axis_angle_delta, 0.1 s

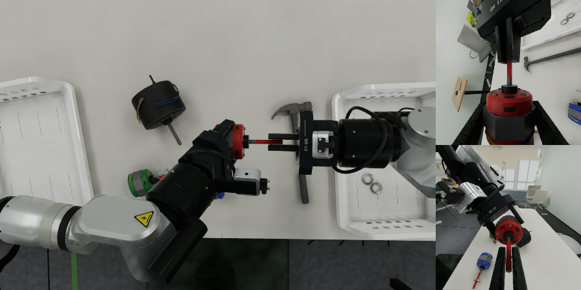R 317 -104 306, 0 98 -18, 100 1 6, 8. L 312 -16 295, 59 -51 -63, -77 -13 -62, 70. Camera 303 -3 896, 1 1 -100, 2 -100 -1

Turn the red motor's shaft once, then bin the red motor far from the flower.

right position: 0.0 0.0 0.0; gripper: 0.0
left position: 0.0 -0.1 0.1; rotation: -0.20 -0.66 -0.72 0.6; gripper: 5.5
